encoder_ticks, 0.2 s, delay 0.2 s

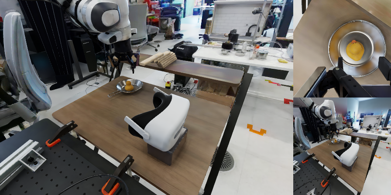R joints 29 41 -15 -99 24 146 142, 683 189 102, 14 10 -98, 59 -81 0, 59. Camera 196 -318 404, 65 52 -55, 60 -80 -4
2374,2516,1878,925,2324,3711,3668,59

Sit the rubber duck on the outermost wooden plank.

2363,2564,1893,942,2345,3741,3652,60
